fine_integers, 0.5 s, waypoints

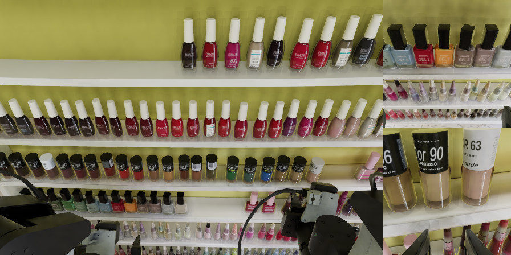R 432 -254 -2, 98 -13 -17, -14 -99 -1, 30. L 357 170 -70, 93 0 -38, 0 -100 0, 97. Camera 66 -16 503, 77 3 -63, 2 -100 -1
43193,-25365,-212,23379,-1700,19709,3015,35659,16979,-6968,-26049,-19,-17559,9678

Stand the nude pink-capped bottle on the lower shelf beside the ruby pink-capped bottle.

44468,-40094,6953,23379,-570,20882,3150,35660,16978,-6983,-26054,5,-17525,9788
